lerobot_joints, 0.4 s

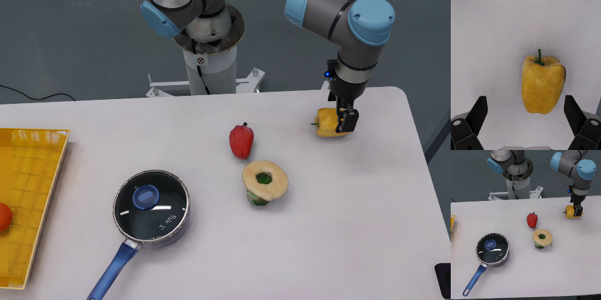R joints 169 -100 -110 -58 91 137, 230 484 107, 0 0 -100, -85 -52 0, 88. Camera 777 519 876, -40 -26 -88, -47 88 -5
{"j1.pos": 168.8, "j2.pos": -100.1, "j3.pos": -110.3, "j4.pos": -57.6, "j5.pos": 90.5, "j6.pos": 137.2, "grip.pos": 100}

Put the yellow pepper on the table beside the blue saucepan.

{"j1.pos": 172.0, "j2.pos": -100.0, "j3.pos": -113.7, "j4.pos": -54.3, "j5.pos": 90.4, "j6.pos": 144.9, "grip.pos": 100}
